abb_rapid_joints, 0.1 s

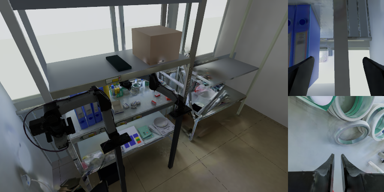R joints 39 153 156 -77 28 1, 456 -38 95, 48 -20 -85, 45 -78 44, 12. L joints 90 93 90 -86 29 -89, 112 597 233, 48 2 -87, 1 100 2, 87. Camera -678 503 901, 69 -43 -58, -53 -85 0
T_ROB_R: MoveAbsJ [39.4,152.9,155.6,-76.5,27.5,1.0], vmax, fine, tool0;
T_ROB_R: g_MoveTo 12.0;
T_ROB_L: MoveAbsJ [90.1,93.3,89.8,-85.7,29.0,-89.3], vmax, fine, tool0;
T_ROB_L: g_MoveTo 87.0;

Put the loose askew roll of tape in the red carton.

T_ROB_R: MoveAbsJ [36.7,153.1,155.7,-76.1,23.5,14.7], vmax, fine, tool0;
T_ROB_R: g_MoveTo 25.8;
